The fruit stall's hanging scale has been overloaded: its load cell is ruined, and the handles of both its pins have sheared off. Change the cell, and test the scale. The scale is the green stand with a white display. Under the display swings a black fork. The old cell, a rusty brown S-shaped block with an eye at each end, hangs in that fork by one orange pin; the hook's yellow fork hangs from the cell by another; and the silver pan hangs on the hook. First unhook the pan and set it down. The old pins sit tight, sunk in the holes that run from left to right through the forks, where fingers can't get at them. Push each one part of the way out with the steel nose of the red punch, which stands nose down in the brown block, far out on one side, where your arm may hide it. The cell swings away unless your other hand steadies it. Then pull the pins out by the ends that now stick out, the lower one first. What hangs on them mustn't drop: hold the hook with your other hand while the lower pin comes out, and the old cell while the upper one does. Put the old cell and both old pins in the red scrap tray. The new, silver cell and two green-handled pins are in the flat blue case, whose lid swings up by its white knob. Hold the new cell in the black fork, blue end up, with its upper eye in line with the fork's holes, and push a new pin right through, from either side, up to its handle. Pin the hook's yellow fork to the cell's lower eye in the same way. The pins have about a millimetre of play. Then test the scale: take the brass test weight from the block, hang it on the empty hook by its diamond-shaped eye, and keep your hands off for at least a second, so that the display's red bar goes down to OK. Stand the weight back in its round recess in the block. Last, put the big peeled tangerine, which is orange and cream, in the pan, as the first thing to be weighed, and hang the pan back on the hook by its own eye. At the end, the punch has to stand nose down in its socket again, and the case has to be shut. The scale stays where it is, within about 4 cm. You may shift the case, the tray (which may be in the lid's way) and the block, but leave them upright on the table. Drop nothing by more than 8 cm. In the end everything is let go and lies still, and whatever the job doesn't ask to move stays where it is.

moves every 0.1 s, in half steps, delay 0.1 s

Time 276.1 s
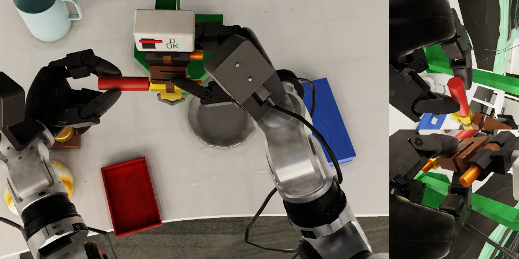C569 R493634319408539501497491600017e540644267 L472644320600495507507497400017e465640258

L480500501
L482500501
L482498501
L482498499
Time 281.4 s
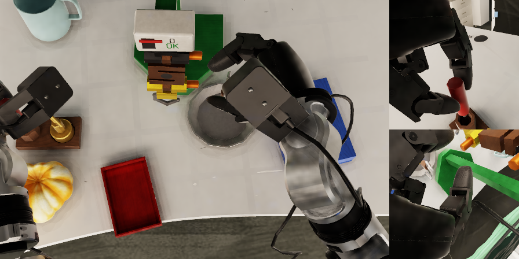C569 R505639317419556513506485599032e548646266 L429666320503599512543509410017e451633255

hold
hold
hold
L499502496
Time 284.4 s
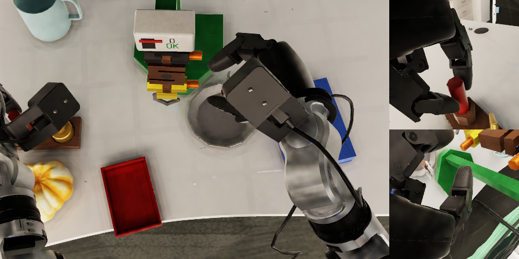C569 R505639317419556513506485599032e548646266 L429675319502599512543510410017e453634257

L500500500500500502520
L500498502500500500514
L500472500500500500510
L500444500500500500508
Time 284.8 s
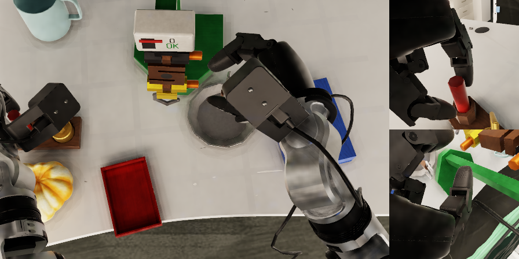C569 R505639317419556513506485599032e548646266 L430675319503599511544509411031e453634256

L512424502503506490507
L524424504505508481506
L538444502507512467506
L544458501508514459506
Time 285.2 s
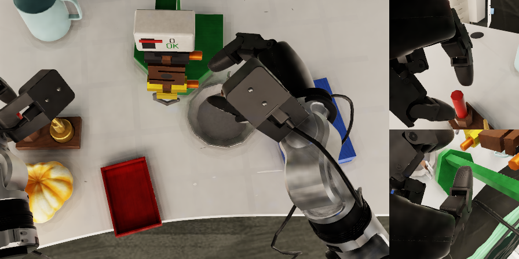C569 R505639317419556513506485599032e548646266 L434664319513598512540506409033e451634254

L545468499509516457506
L544470501509516457506
L544470501509516457506
L546472501509516457506
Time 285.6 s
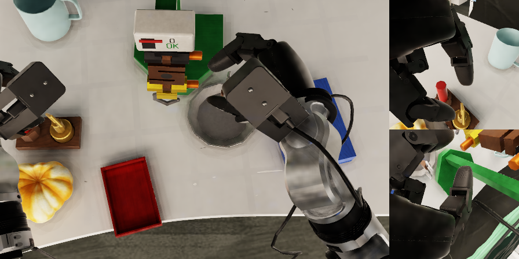C569 R505639317419556513506485599032e548646266 L442660319539591513532500405034e451634254

L550472502509516455506
L550470502509516455506
L548470501509516455506
L548470501509516455505
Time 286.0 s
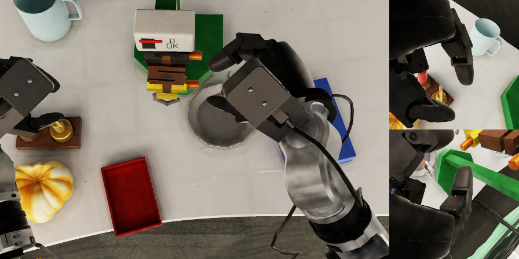C569 R505639317419556513506485599032e548646266 L451656319562578511522496403036e452635254

L548472503509516455506
L548472503509516455506
L548472501509516455506
L548472501509516455505
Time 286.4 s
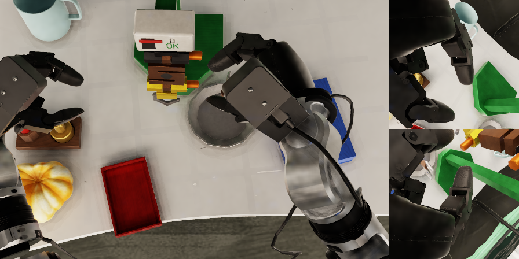C569 R505639317419556513506485599032e548646266 L459652319581559507512495401037e454636256

L548470501509516455506
L548470501509516455506
L553476500506514458505
L553482500505512466500
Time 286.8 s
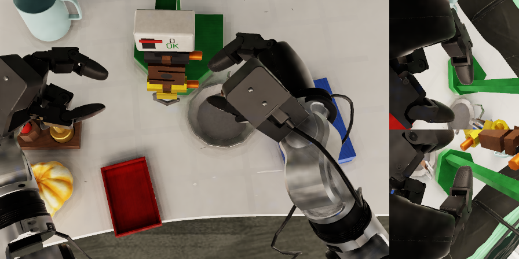C569 R505639317419556513506485599032e548646266 L468648320593536501502497400038e458636258

L546484501506510473500
L528488500504506484500
L522494499503502492500
L522498499
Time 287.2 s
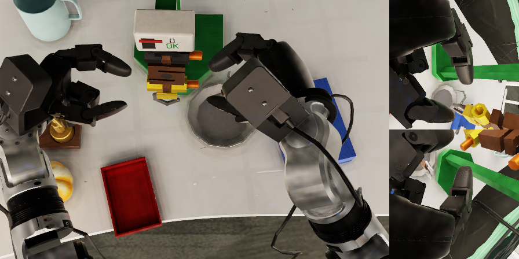C569 R505639317419556513506485599032e548646266 L474647320597526497498499400038e461638258

L526500500
L524500500
L520502499
L520502499500502498500
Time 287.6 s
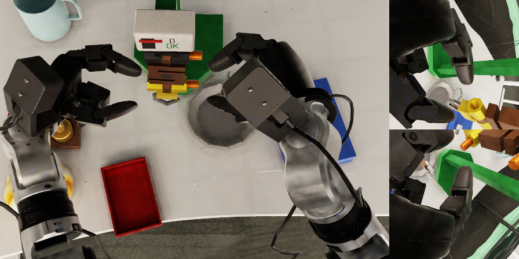C569 R505639317419556513506485599032e548646266 L478647320597524498498499400038e463639258

L520504499
L518504499
L512502498
L506500499
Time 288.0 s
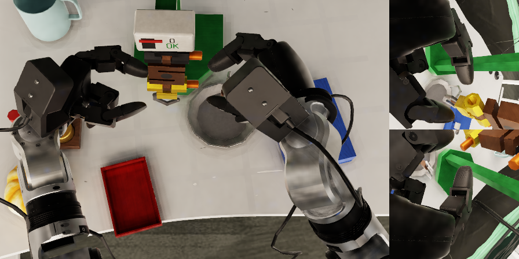C569 R505639317419556513506485599032e548646266 L480648320597523497498499400038e464640257

L504500499
hold
L504500499
hold
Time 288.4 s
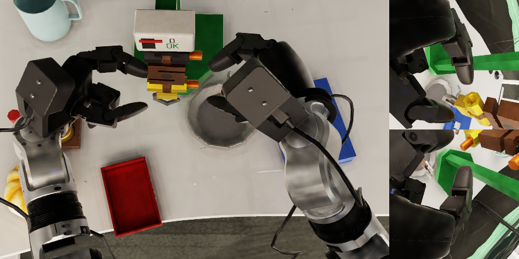C569 R505639317419556513506485599032e548646266 L481648319597524497497499400038e464640257

hold
hold
hold
R488508502502498502500 L514504500
R475518504501498506500 L530506501500498502500
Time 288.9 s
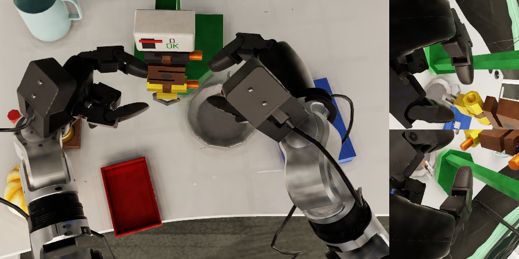C569 R505640318419556514506484599032e548646265 L481648319597523497497499400038e465641257

R463524506501496508500 L540508500
R461524506501496508500 L541506498
R473514504501496504469 L526504500502500502461
R486506500502498502469 L512502500502500502461
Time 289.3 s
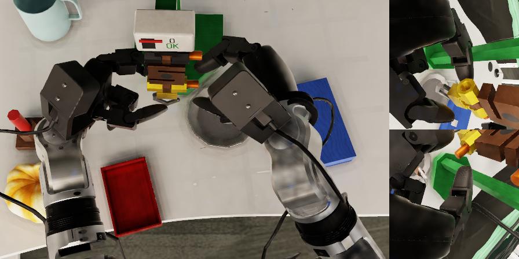C569 R500644319416553513506484599023e545647263 L488649319597524498498499400029e467642256

R494500499502498502479 L502500500502500502473
R494498497502498502495 L502500500502500500487
R494498497500498502495 L502500500500500500487
R494498497500498502495 L502500500500500500487
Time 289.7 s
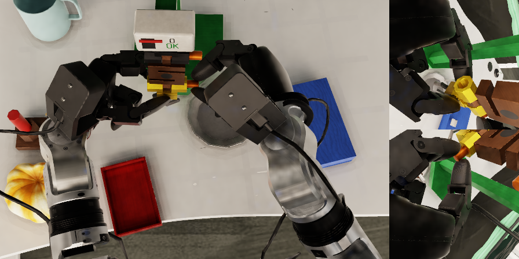C569 R500644319416553514506483598009e545648262 L488649319597524498498500400017e468643256

R505498497
R517500496
R527500498
R531500499
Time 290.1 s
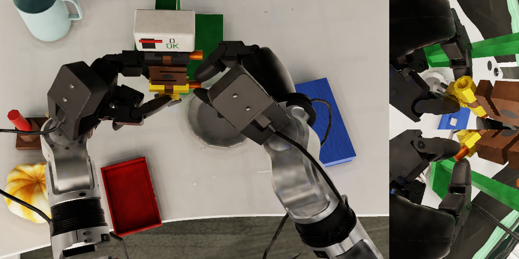C569 R501644319416552513505484599009e546648262 L489649319597524497497500400017e468643256

R532500501 L494500501
R533498499 L496500501
R531498499
R531496499
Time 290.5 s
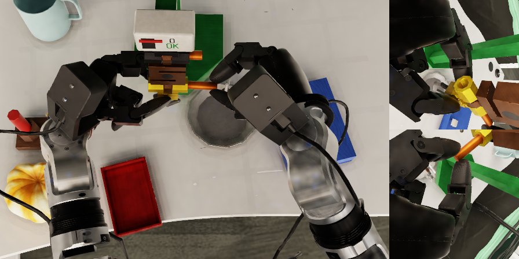C569 R507645318416553513506484599009e550648260 L489649319597525498499499400017e468643256

R540498492503492496495
R549502483503486494495
R533506469506476487495 L500520500
R507506455508466485495 L500540500
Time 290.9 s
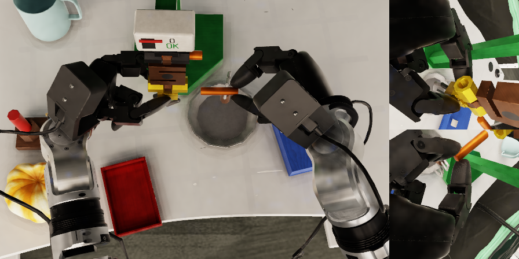C569 R514647316418556507498484599009e556648258 L488650319597525499499500400017e467643256

R491508450509462481495 L470542495
R484510449507460481495 L443528489
R487508464506472487495 L443512489
R487510466506472487495 L446494484502500510490
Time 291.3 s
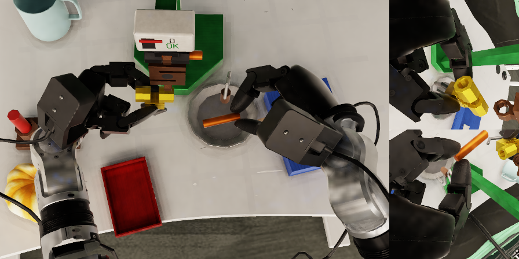C569 R513648308424565493475481595009e563648257 L481656318596527499499499400017e464642255

R485514463504470484495 L441480479503500523490
R488512470504474486495 L446478482502500525490
R480514471504472484495 L459478480501500531490
R474518470507466483495 L465476476500500536490
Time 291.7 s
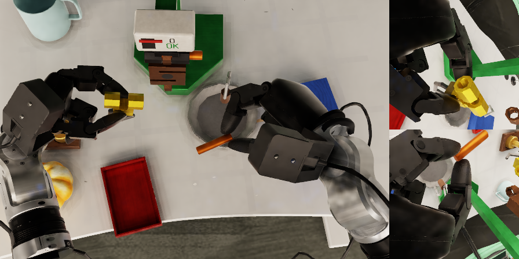C569 R510651302431570482459482589009e565646258 L472653315592539499499500400017e459640252

R464528470507460479495 L458470471501500545490
R457536475508462477495 L460468474501500547490
R448542482508462475495 L461472474502498543490
R444546485508462475495 L463474476500498540490
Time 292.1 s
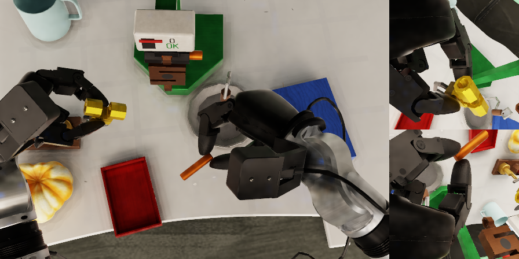C569 R502655297446579471436485575009e563645263 L465648310578563499499501400017e454639249

R442548485506460475495 L476484486500498524490
R441548487506460475495 L487494494500498510490
R441548487506462475495 L494502497
R441550489508462477495 L494502499
